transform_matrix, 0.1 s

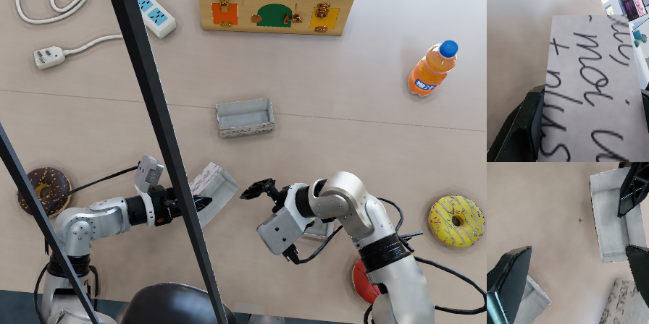R 248 -32 119, -19 66 -73, 52 70 50, 73. L 262 77 75, 52 -80 -31, -35 -53 78, 57. Camera 94 -48 917, 28 7 -96, 25 -97 0
right matrix: -0.834 0.516 -0.195 0.248 0.278 0.699 0.659 -0.032 0.476 0.496 -0.726 0.119; gripper: 0.073
left matrix: 0.781 -0.350 0.518 0.262 0.294 -0.525 -0.798 0.077 0.551 0.776 -0.307 0.075; gripper: 0.057

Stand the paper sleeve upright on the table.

right matrix: -0.853 0.479 -0.206 0.250 0.236 0.707 0.667 -0.028 0.465 0.520 -0.716 0.125; gripper: 0.074
left matrix: 0.789 -0.392 0.472 0.249 0.277 -0.459 -0.844 0.062 0.548 0.797 -0.254 0.080; gripper: 0.054
